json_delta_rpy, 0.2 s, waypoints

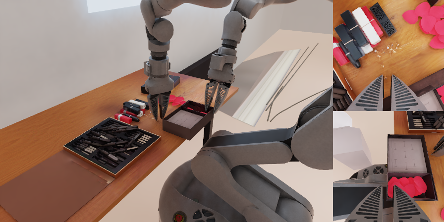R 393 23 49, 2 42 -91, 100 -4 1, 24. L 563 144 26, 3 -2 -100, -50 -87 0, 18. Camera 91 844 516, 46 -74 -49, -85 -53 0

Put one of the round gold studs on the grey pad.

{"right": {"position": {"x": 0.0, "y": 0.0, "z": 0.1}}, "left": {"position": {"x": 0.1, "y": 4.3, "z": -1.0}, "rotation": {"roll": -0.1, "pitch": -0.1, "yaw": -1.5}, "grip": 0.16}}
